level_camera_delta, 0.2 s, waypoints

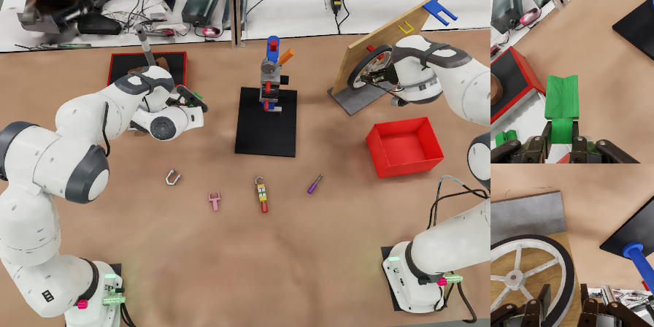R 418 1047 797, -45 76 47, -84 -18 -52, 39. L -222 1155 738, 5 76 65, 77 39 -50, 25. Camera 1267, -1 91 41, 100 1 0

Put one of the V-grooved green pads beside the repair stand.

R500500500500500500499 L517495489502517509475
